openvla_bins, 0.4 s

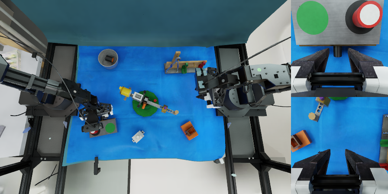R 223 -17 593, -36 23 90, -5 -97 23, 28. L -232 113 733, 4 54 84, -98 18 -6, 36. Camera 772, 2 -23 -97

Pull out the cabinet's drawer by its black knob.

128 128 128 128 128 128 112 127 128 128 127 128 130 27
